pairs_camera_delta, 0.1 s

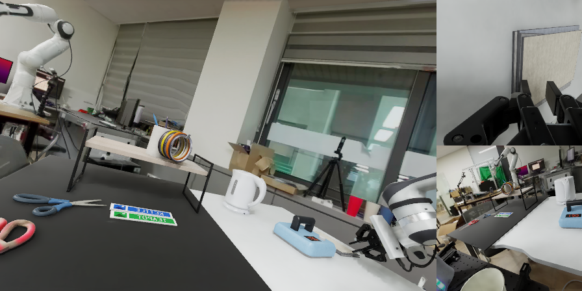R 539 403 850, -49 57 66, -5 -78 63, 25. Camera 264, 30 -95 0

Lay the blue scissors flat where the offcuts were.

position x=+7 y=-13 z=-17 rotation rx=-0.5 ry=-1.1 rz=-0.3 grip=-1
